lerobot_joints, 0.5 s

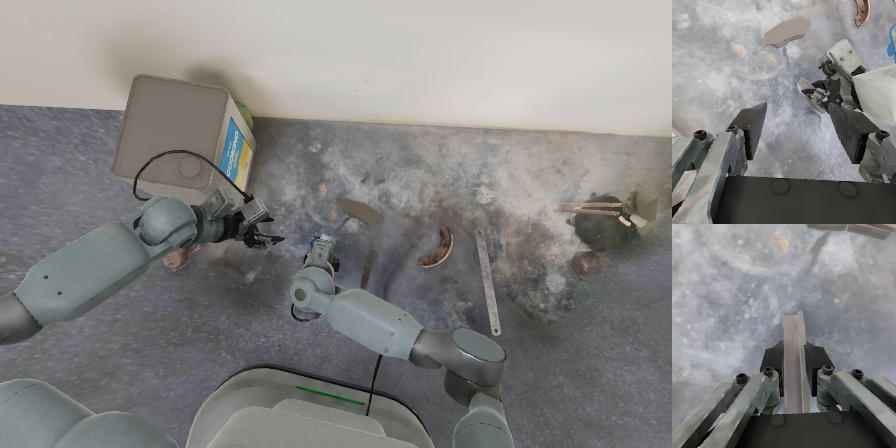R joints -30 86 -60 70 100 -5 66, 363 93 29, 34 0 -94, -1 -100 0, 18. L joints 31 -17 35 -104 -62 34 20, 376 210 230, 19 -51 -84, -69 -68 26, 56. Camera 280 39 1268, 13 3 -99, 22 -97 0
{"right_j1.pos": -30.2, "right_j2.pos": 85.6, "right_j3.pos": -60.2, "right_j4.pos": 70.2, "right_j5.pos": 99.9, "right_j6.pos": -4.6, "right_j7.pos": 65.8, "right_grip.pos": 18, "left_j1.pos": 31.2, "left_j2.pos": -16.9, "left_j3.pos": 34.9, "left_j4.pos": -104.4, "left_j5.pos": -62.2, "left_j6.pos": 34.3, "left_j7.pos": 20.4, "left_grip.pos": 55}

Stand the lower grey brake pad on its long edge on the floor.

{"right_j1.pos": -30.2, "right_j2.pos": 85.7, "right_j3.pos": -60.2, "right_j4.pos": 70.0, "right_j5.pos": 99.9, "right_j6.pos": -4.6, "right_j7.pos": 65.7, "right_grip.pos": 35, "left_j1.pos": 31.2, "left_j2.pos": -16.9, "left_j3.pos": 34.9, "left_j4.pos": -104.4, "left_j5.pos": -62.2, "left_j6.pos": 34.3, "left_j7.pos": 20.4, "left_grip.pos": 55}
